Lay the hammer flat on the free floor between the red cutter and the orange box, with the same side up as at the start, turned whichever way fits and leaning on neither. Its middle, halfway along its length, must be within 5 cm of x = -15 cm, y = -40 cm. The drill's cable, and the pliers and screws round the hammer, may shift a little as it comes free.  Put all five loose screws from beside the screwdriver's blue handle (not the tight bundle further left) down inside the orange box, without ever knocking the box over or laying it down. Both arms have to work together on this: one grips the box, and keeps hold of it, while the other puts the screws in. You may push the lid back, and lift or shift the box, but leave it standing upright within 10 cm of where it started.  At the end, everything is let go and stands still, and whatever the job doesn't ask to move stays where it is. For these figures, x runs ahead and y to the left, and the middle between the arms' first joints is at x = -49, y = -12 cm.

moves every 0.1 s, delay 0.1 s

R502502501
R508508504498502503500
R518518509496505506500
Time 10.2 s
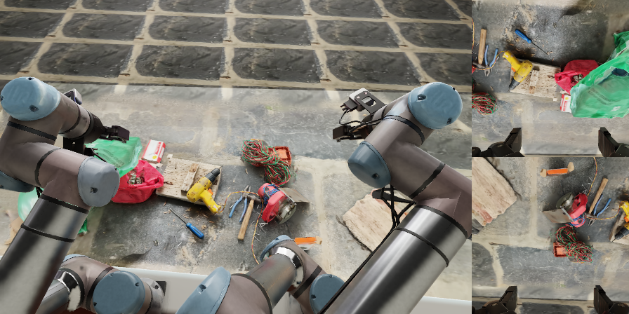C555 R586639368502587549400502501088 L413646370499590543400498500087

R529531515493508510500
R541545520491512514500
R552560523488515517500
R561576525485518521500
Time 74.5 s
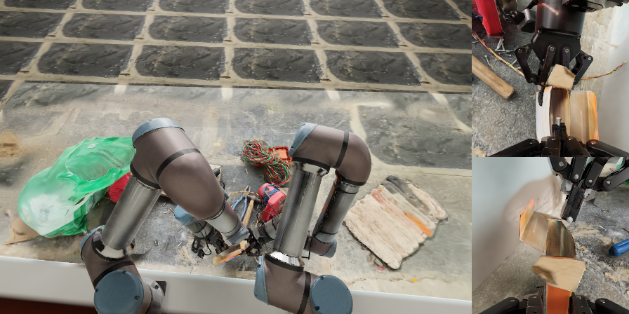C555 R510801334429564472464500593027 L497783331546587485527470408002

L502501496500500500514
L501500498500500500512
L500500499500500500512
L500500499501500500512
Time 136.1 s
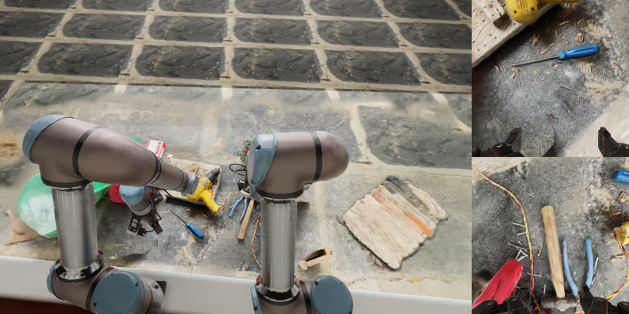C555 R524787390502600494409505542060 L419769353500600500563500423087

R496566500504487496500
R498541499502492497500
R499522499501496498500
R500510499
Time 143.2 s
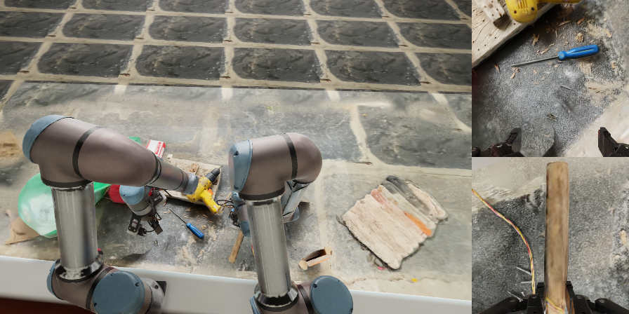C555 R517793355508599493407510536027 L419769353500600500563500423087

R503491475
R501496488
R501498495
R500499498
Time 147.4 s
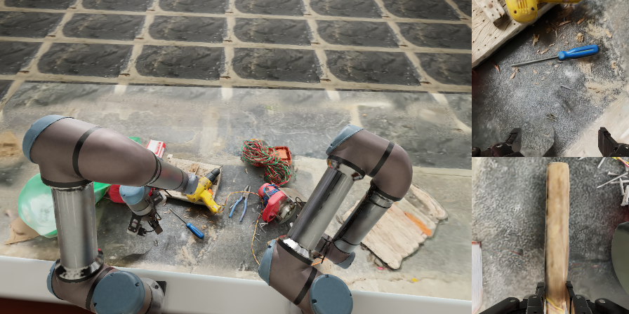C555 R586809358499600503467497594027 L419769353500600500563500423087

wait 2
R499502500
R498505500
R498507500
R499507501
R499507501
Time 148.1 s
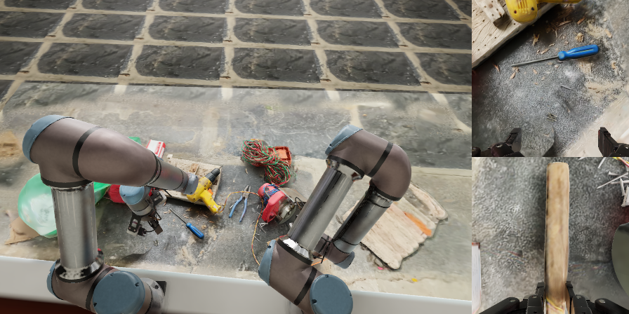C555 R585810358499600503467497594027 L419769353500600500563500423087

R500507501
R500507501
R500507501
R500507501
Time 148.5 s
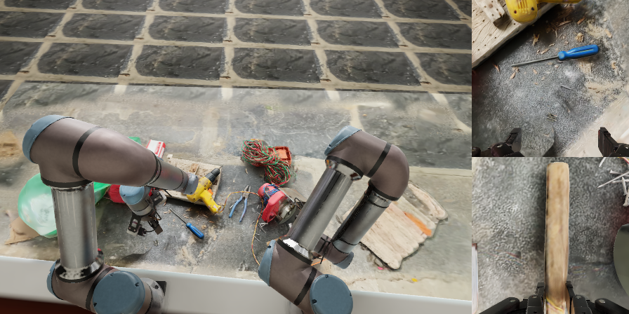C555 R585812358499600503467497594027 L419769353500600500563500423087

R500505501
R500505501
R500504501
R500504501
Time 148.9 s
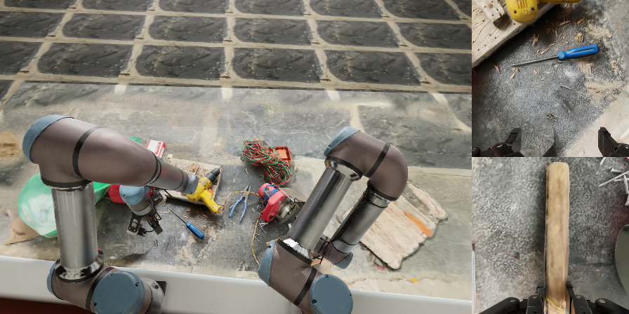C555 R585813358499600503467497594027 L419769353500600500563500423087

R500504501
R500504501
R500504500
R500504500
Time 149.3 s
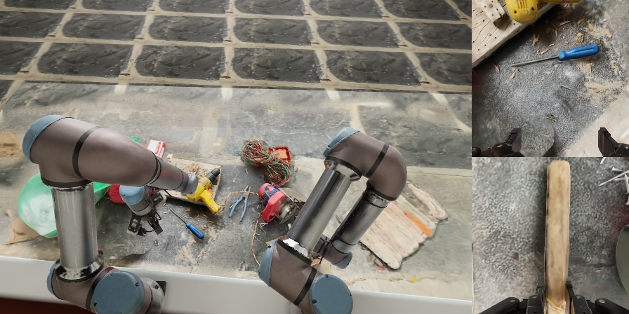C555 R584814358499600503467497594026 L419769353500600500563500423087

R500504500
R500504501
R500504501
R500504501
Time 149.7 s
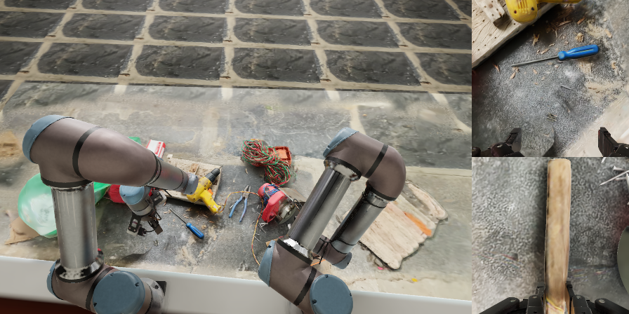C555 R584815358499600503467497594026 L419769353500600500563500423087

R500504500
R500504500
R501503500
hold
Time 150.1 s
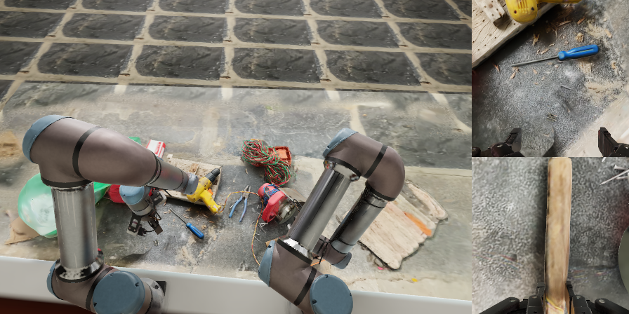C555 R584816358499600503467497594026 L419769353500600500563500423087

R501501500500500500534
R501500500500500500534
R501500500500500500534
R501500500500500500534
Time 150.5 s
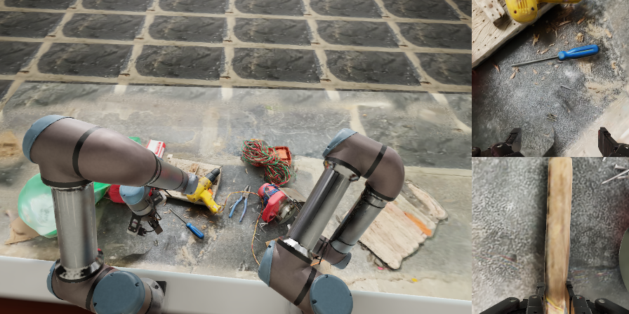C555 R584816358499600503467497594028 L419769353500600500563500423087

R501500500500500500532
R500500500500500500515
hold
hold
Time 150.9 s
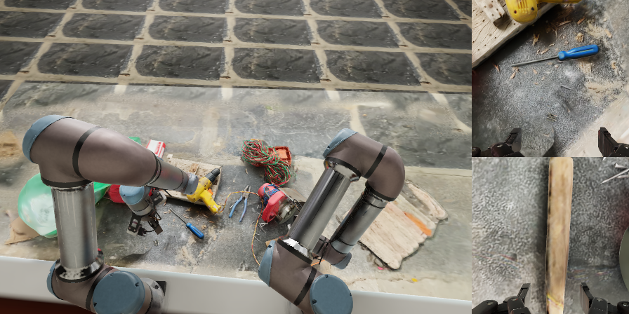C555 R584816358499600503467497594060 L419769353500600500563500423087

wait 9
R501494501
R504479502
R506457501
R507435499
R506418494
R502410487
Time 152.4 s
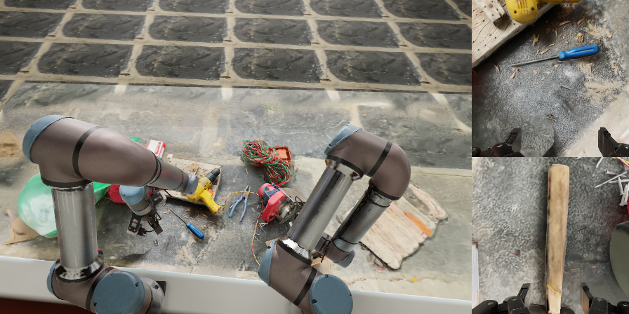C555 R586805358499600503467497594060 L419769353500600500563500423087

R498411481
R494422478
R493440480
R494461485
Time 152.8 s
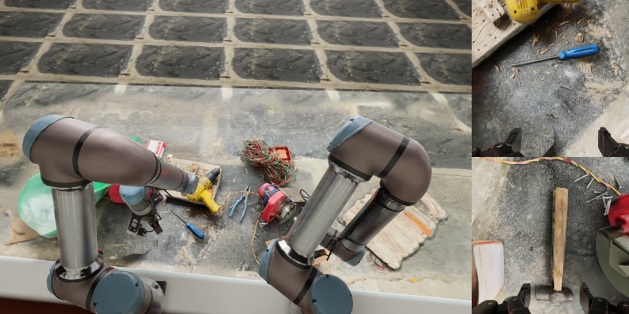C555 R585785354499600503467497594060 L419769353500600500563500423087

R496477491
R498488495
R499494498
R500497499
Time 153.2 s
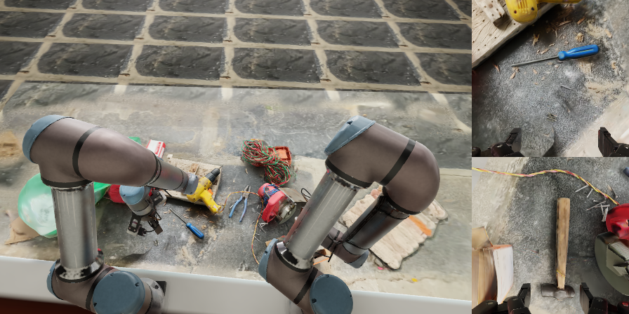C555 R584780352499600503467497594060 L419769353500600500563500423087

hold
hold
hold
hold
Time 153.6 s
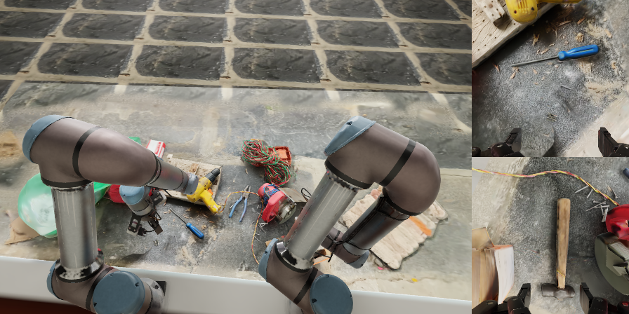C555 R584779352499600503467497594060 L419769353500600500563500423087

hold
hold
hold
hold
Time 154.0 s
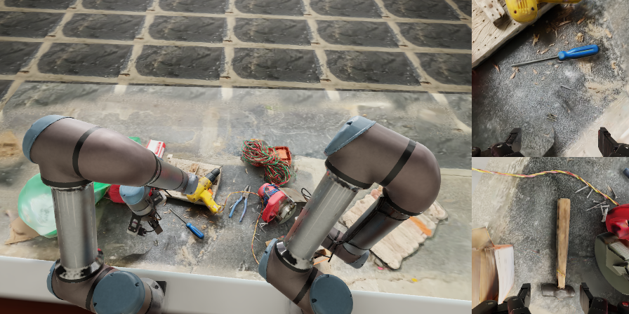C555 R584779352499600503467497594060 L419769353500600500563500423087

hold
hold
hold
hold
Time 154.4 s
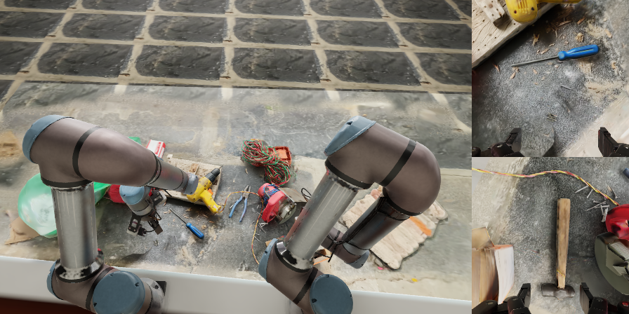C555 R584779352499600503467497594060 L419769353500600500563500423087

hold
hold
hold
hold
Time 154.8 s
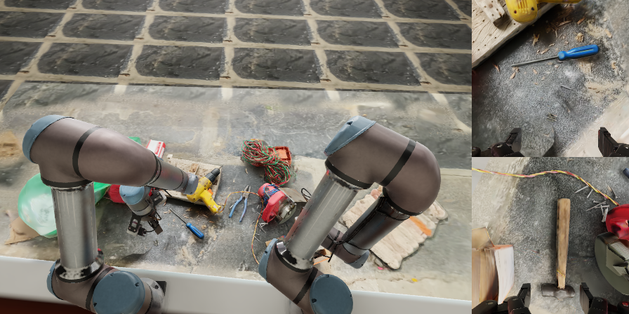C555 R584779352499600503467497594060 L419769353500600500563500423087

done
